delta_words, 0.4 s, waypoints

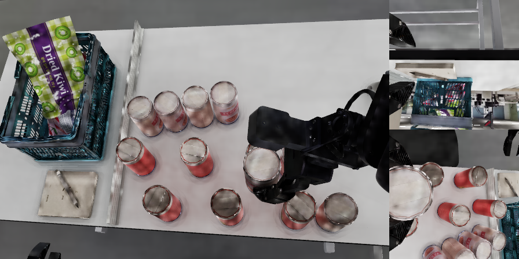R 18 653 180, -52 85 6, 13 1 99, 64. L -494 833 53, 7 31 95, 3 -95 30, 54. Camera 866, -15 91 38, 99 16 0

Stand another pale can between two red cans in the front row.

R left 2 down 27 near 38 tipaway 1 ccw 2 close 16 L right 0 tipaway 0 open 1
